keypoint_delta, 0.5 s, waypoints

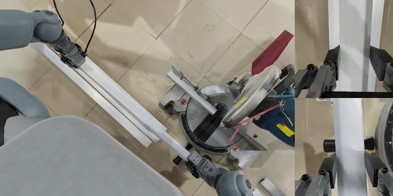R 171 1075 -43, -30 92 26, 66 0 75, 38. L -291 1068 357, 13 99 -10, -66 1 -75, 38. Camera 1197, 0 98 19, 100 0 0

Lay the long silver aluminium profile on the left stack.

R323528591520496533470496475 L332529596514501535464502477
